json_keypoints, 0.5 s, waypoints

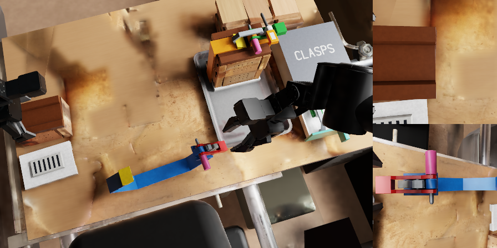R 311 -210 114, -4 61 -79, 100 7 0, 43. L 508 260 75, -1 -20 -98, -100 2 0, 94. Camera 118 -40 932, 30 -8 -95, -27 -96 0
{"right": {"points": [315.6, -283.4, 208.2, 279.4, -211.9, 113.6, 341.8, -207.6, 113.6]}, "left": {"points": [509.2, 284.3, 192.7, 451.0, 261.6, 75.4, 565.3, 259.0, 74.9]}}

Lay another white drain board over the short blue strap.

{"right": {"points": [315.6, -283.4, 208.1, 279.5, -211.9, 113.5, 341.6, -207.7, 113.4]}, "left": {"points": [503.5, 290.0, 229.1, 444.5, 274.0, 111.0, 557.9, 260.0, 111.6]}}
